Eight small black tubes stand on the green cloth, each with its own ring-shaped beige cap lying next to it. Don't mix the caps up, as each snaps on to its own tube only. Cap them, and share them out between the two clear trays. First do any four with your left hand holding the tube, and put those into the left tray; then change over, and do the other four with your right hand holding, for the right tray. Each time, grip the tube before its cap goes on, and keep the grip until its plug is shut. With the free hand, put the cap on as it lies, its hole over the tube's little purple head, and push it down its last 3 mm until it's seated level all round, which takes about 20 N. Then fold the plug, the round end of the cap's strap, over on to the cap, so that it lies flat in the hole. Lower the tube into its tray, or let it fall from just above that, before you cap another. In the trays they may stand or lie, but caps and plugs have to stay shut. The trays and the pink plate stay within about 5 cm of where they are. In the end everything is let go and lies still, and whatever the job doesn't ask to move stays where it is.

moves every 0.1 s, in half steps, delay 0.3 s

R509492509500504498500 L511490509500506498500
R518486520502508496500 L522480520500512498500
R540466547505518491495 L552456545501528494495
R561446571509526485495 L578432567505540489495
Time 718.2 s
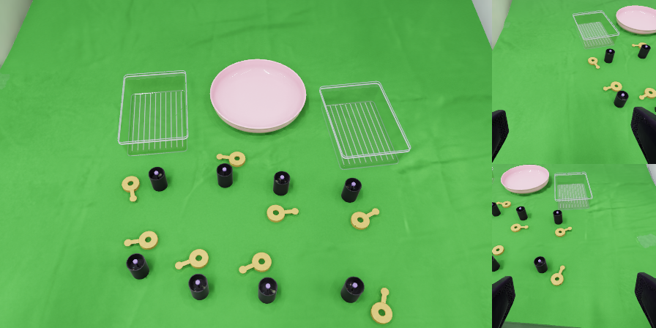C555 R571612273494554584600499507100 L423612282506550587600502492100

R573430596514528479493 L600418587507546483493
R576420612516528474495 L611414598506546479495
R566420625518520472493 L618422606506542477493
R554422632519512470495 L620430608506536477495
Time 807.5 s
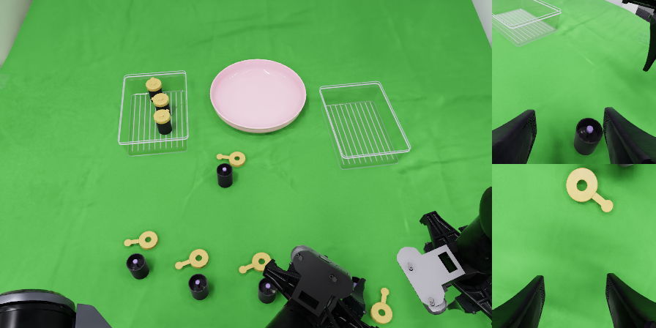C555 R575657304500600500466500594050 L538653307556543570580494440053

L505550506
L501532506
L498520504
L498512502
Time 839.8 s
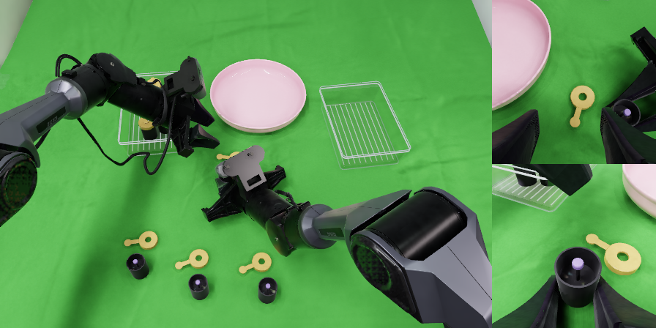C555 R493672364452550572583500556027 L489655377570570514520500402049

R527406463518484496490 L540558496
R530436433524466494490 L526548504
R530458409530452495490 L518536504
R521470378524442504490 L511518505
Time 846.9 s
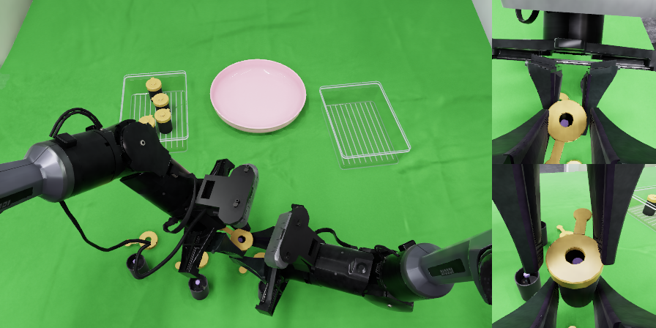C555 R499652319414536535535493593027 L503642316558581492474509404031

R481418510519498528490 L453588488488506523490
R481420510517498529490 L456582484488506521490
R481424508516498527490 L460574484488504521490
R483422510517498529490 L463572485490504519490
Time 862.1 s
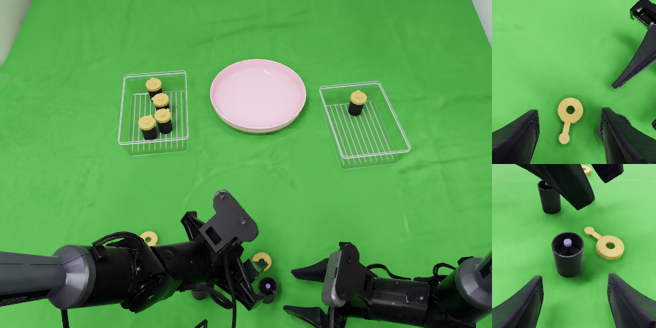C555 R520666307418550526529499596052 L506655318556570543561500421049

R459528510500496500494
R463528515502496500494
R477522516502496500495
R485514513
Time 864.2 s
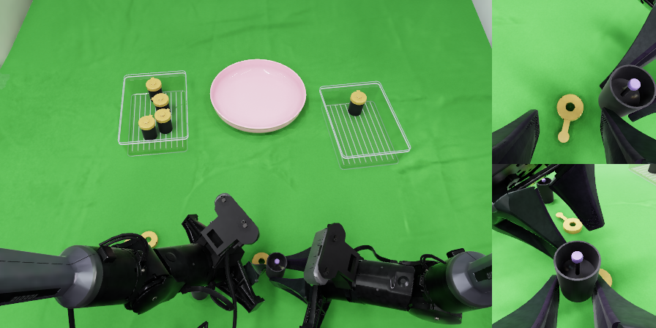C555 R514658313419548532536499593026 L506659318555572543561500421049

R529472578515524513490 L520514516503502494500
R518478545511514509490 L515500513503502494500
R508480523509506505490 L513492513504502496500
R505482514508504503490 L511488513
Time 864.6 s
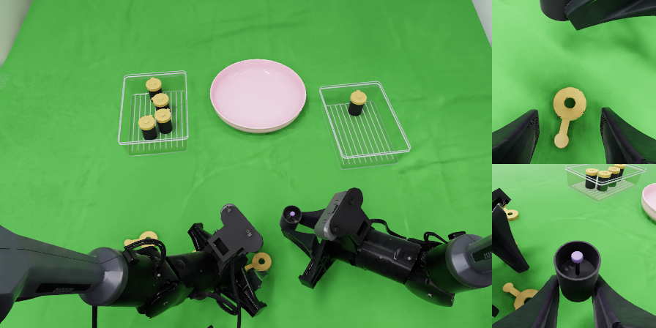C555 R520655332425540553556495583026 L507667319554573542561500421049

R503482512506502503490 L509488513
R503482510506502503490 L507490511
R503482510507502505490 L507490511
R503484508506502503490 L505492510
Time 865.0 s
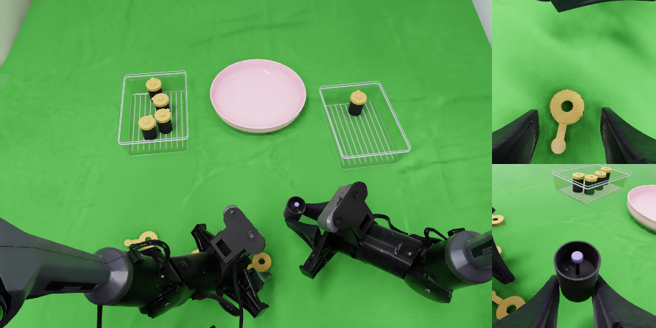C555 R522655335427538556559494581026 L508668319555572542560500420049

R503486508 L505494506
R500492504 L502498504
R500494502
R500494502
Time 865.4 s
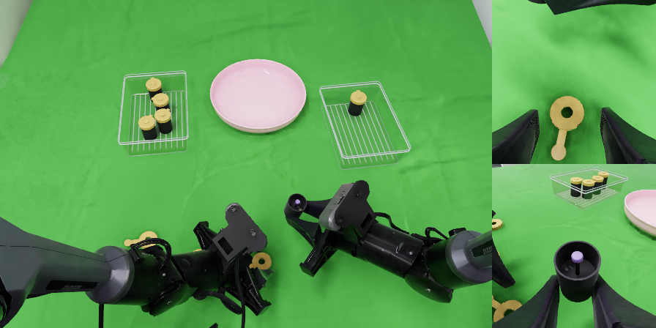C555 R522654336426536557559494580026 L509667320556571542560500420049

R500496500
hold
hold
hold
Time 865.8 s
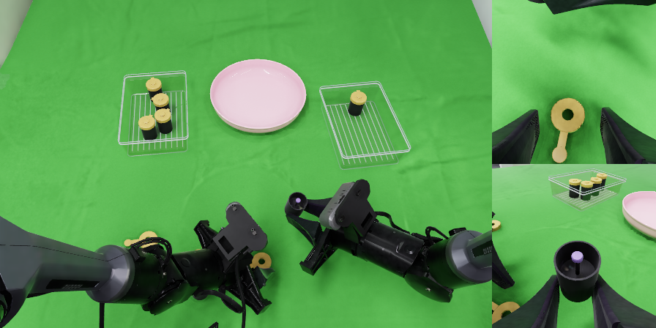C555 R522653336427536558560493580026 L509667320556571542559501420049

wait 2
L504504502
L506508503
L509518505
L509526505
L504530504498500500500
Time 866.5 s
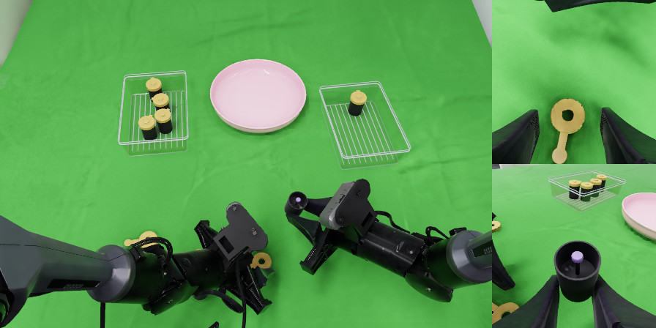C555 R522653336427535558560493580026 L509667320556571542559501420049

L500530500
L498524498498498502500
L498516498
L498512498498500502469
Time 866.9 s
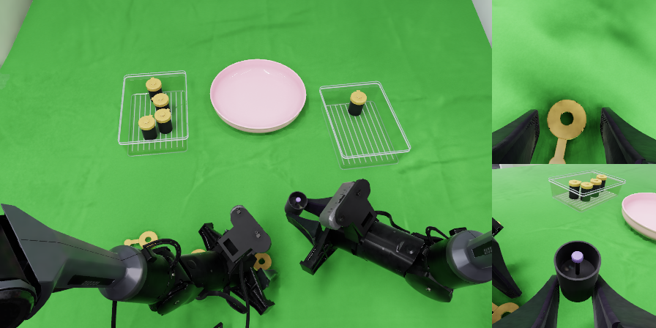C555 R522653336427535558560493580026 L510671321556571542559500420049

L496512496498500502469
L493512495498500504482
L493512495496500504487
L491496493498500504487
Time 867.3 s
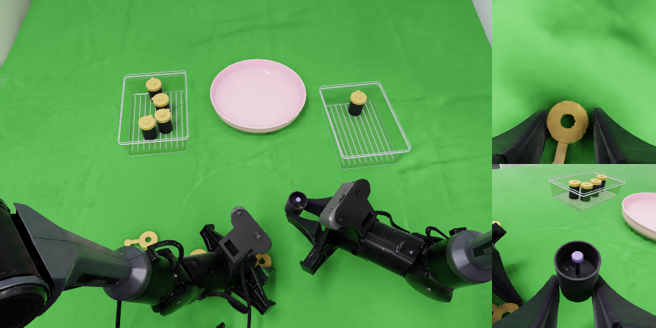C555 R522653336427535558560493580026 L511673322557570543560500420036

L489480493498500504487
L483446491
L479412492500500504490
R491500495500496500490 L460412504503506516490
R481500490498494500490 L443430513505510532490
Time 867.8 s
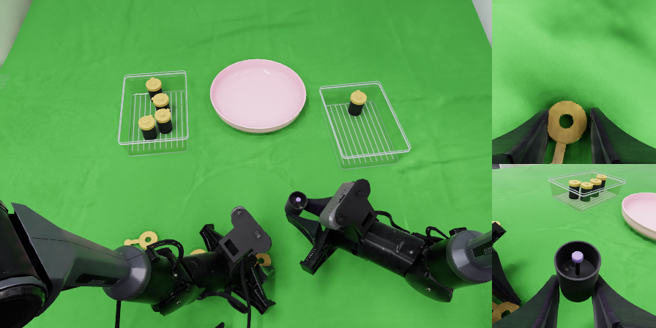C555 R522653336427535558560493580026 L510671321556571542560500420032

R460500476498486500490 L434460520504518544490
R464500477498488500490 L451476514501522534490
R451500466498482500490 L451482512497532536490
R433500450498476500490 L460470498489550531490
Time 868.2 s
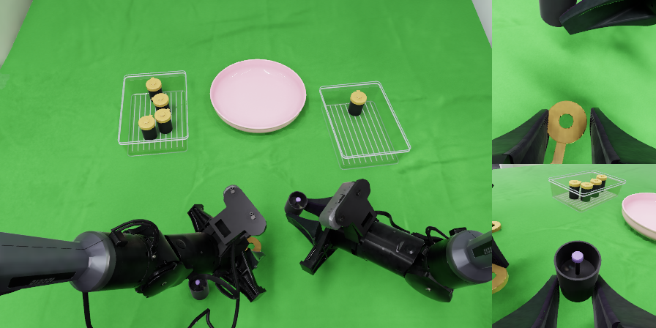C555 R521653336426535558559493580026 L505659323551575542557507418032

R411500432496468498490 L465456485482564528490
R413500428496468498490 L485436467483576512490
R423502429496470498490 L498422454484582497490
R445506447496478496490 L513414449491582485490
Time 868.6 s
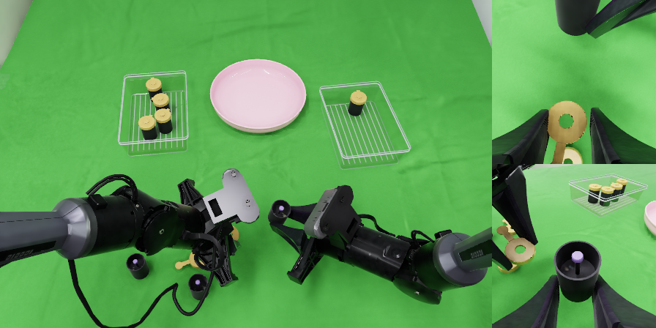C555 R513652331421535551552493585026 L497656326541586531537515408032

R462508459496484496490 L523410446494578476490
R480508474498490496490 L532434453498558476490
R489508485498494496490 L538460458498542478490
R489506487498494496490 L543480462497524484490
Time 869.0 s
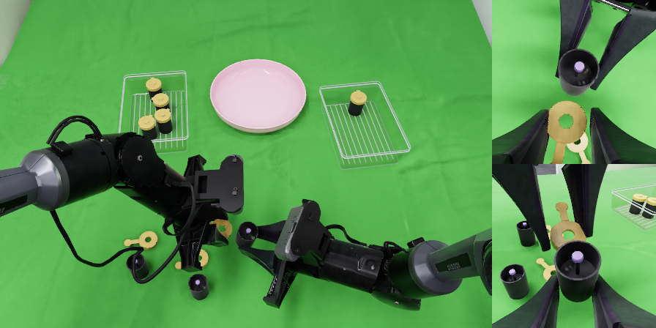C555 R502651321415535539539493592026 L496645322549587505496508400032

R489504487498494498490 L543490470497512488490
R489500489 L533496469493508493490
R491500491 L518502476494506497490
R493500495 L509500483496504498490
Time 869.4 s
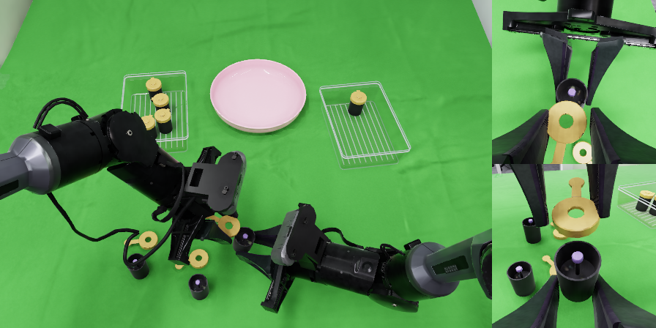C555 R501653320415537537537494592026 L500640320557582496477511403032

R496500498 L507498487
L507498487
L507498485
L507498487
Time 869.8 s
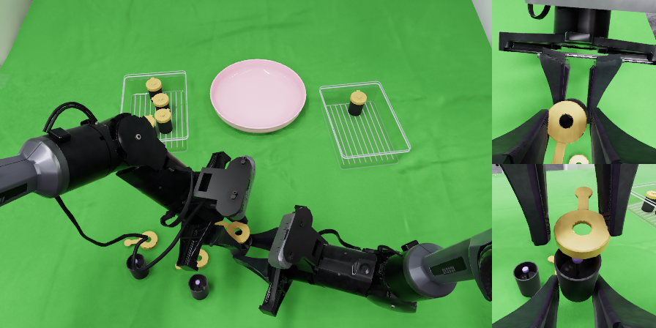C555 R500653319414537535536494593026 L502640318558581494476510403032

L505498491
L501498494
L500498496
hold
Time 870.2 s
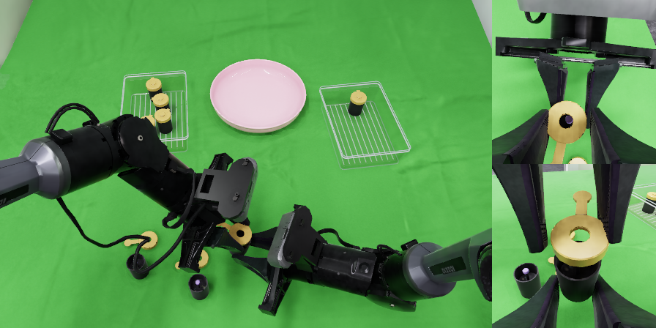C555 R500652319414536535535494593026 L503640317558581493476510404032

hold
hold
hold
L502504502
